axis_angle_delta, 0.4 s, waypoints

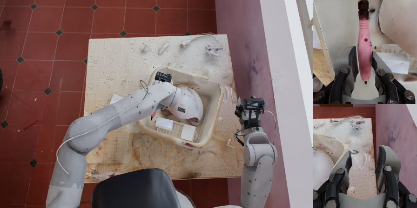R 467 -407 220, 97 -1 -23, -1 -100 0, 41. L 498 -47 116, 22 12 -97, -30 -93 -19, 22. Camera 76 -43 1206, 36 0 -93, -3 -100 -1

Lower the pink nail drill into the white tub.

right position: 0.0 0.0 0.0; rotation: 0.13 0.29 0.95 0.5; gripper: 4.0
left position: -0.1 0.1 -5.3; rotation: 0.47 0.88 0.07 0.2; gripper: 1.1
